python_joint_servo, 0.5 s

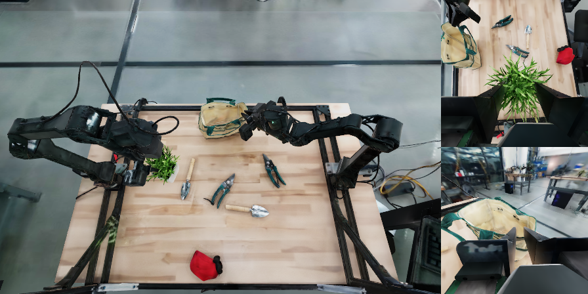R joints -26 96 41 32 18 6, 249 -79 150, 67 65 -36, 70 -71 1, 13. L joints -4 69 82 -77 -1 1, -13 207 285, -1 -45 -89, -100 7 -2, 51. Camera -260 11 925, 42 1 -91, 0 -100 -1
right.servo_j([-0.451, 1.679, 0.719, 0.564, 0.315, 0.108])
right.gripper.move(0.013)
left.servo_j([-0.065, 1.202, 1.435, -1.349, -0.014, 0.026])
left.gripper.move(0.051)

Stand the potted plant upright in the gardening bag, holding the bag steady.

right.gripper.move(0.012)
left.servo_j([0.145, 1.301, 1.522, -1.316, 0.024, 0.107])
left.gripper.move(0.010)
